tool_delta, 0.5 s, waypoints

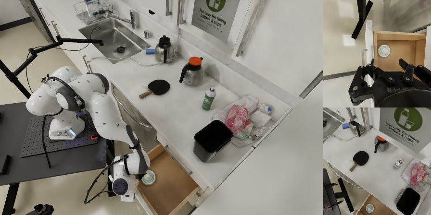R -149 1140 317, 8 94 35, 77 -28 58, 88. Camera 980, 0 79 61, 100 0 0

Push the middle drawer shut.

R474373510432477489499
